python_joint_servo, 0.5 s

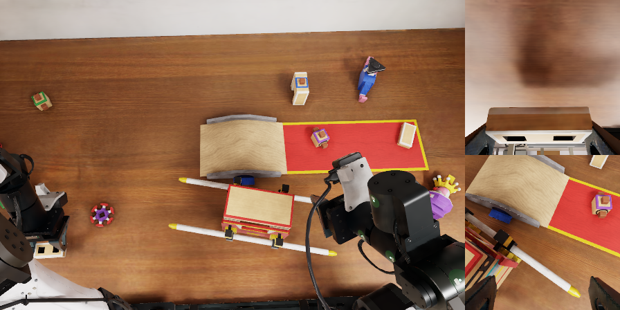R joints 23 42 43 -49 0 0, 214 -156 206, 61 26 -75, 39 -92 0, 65. L joints 36 111 66 -70 -18 32, 154 430 43, -51 -1 -86, 2 -100 0, 63. Camera 66 30 793, 36 -1 -93, -3 -100 0
right.servo_j([0.403, 0.729, 0.744, -0.849, 0.001, -0.001])
right.gripper.move(0.065)
left.servo_j([0.631, 1.931, 1.154, -1.215, -0.311, 0.556])
left.gripper.move(0.063)

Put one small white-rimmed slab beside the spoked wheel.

left.servo_j([0.633, 1.957, 1.114, -1.132, -0.301, 0.563])
left.gripper.move(0.022)
